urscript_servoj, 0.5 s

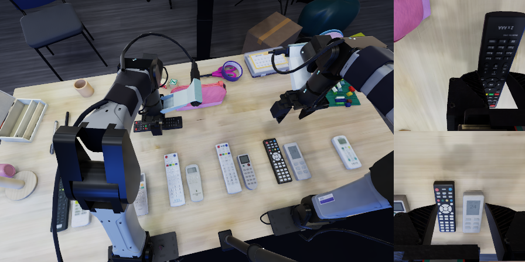R joints -7 98 83 -76 0 -8, 301 -283 128, -1 0 -100, 1 -100 0, 74. L joints -15 119 99 -71 -1 82, 384 154 73, -1 4 -100, -99 12 2, 44. Camera 71 74 661, 40 -8 -91, -19 -98 0
servoj([-0.1277, 1.7130, 1.4514, -1.3268, -0.0029, -0.1330]) # right
rq_move(59) # right
servoj([-0.2544, 2.0824, 1.7334, -1.2400, -0.0217, 1.4388]) # left
rq_move(138) # left

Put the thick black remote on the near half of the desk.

rq_move(58) # right
servoj([-0.4728, 2.0688, 1.5362, -1.0255, 0.0043, 1.8822]) # left
rq_move(255) # left
